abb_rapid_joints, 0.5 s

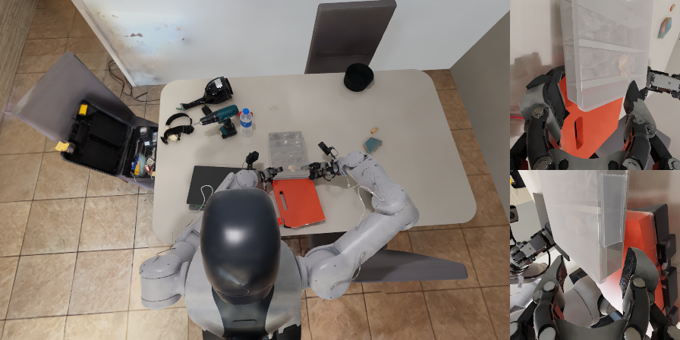R joints 36 -39 -77 -78 85 -24 53, 424 -295 100, 13 76 -64, -21 -61 -76, 67. L joints 59 -94 -50 -92 22 50 -43, 427 -147 101, 37 -66 -66, 16 -65 74, 67. Camera 55 -39 1241, 32 -1 -95, -5 -100 -1
T_ROB_R: MoveAbsJ [35.6,-39.2,-77.3,-78.3,85.4,-23.5,53.0], vmax, fine, tool0;
T_ROB_R: g_MoveTo 66.6;
T_ROB_L: MoveAbsJ [59.2,-93.5,-49.6,-91.9,22.3,49.9,-42.8], vmax, fine, tool0;
T_ROB_L: g_MoveTo 67.4;

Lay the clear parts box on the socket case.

T_ROB_R: MoveAbsJ [25.9,-43.5,-71.4,-63.7,91.9,-24.8,59.4], vmax, fine, tool0;
T_ROB_R: g_MoveTo 81.4;
T_ROB_L: MoveAbsJ [56.7,-95.3,-57.7,-82.2,22.8,39.7,-47.1], vmax, fine, tool0;
T_ROB_L: g_MoveTo 75.9;
